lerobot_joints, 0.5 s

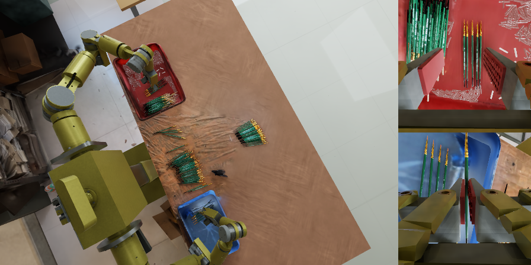R joints -64 68 -120 114 72 -130 47, 268 -355 92, -45 17 -88, -22 93 29, 4. L joints -135 -44 144 -115 -74 108 115, 349 434 124, -20 -2 -98, -11 99 0, 48. Camera 426 -26 1287, 4 7 -100, 89 -46 0
{"right_j1.pos": -64.1, "right_j2.pos": 68.2, "right_j3.pos": -120.1, "right_j4.pos": 114.5, "right_j5.pos": 71.5, "right_j6.pos": -130.4, "right_j7.pos": 47.4, "right_grip.pos": 4, "left_j1.pos": -134.8, "left_j2.pos": -44.5, "left_j3.pos": 143.7, "left_j4.pos": -114.7, "left_j5.pos": -73.6, "left_j6.pos": 107.6, "left_j7.pos": 114.5, "left_grip.pos": 58}

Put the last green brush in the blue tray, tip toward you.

{"right_j1.pos": -64.1, "right_j2.pos": 66.8, "right_j3.pos": -121.5, "right_j4.pos": 115.2, "right_j5.pos": 71.8, "right_j6.pos": -129.8, "right_j7.pos": 53.1, "right_grip.pos": 0, "left_j1.pos": -134.8, "left_j2.pos": -44.5, "left_j3.pos": 143.7, "left_j4.pos": -114.7, "left_j5.pos": -73.6, "left_j6.pos": 107.6, "left_j7.pos": 114.5, "left_grip.pos": 62}
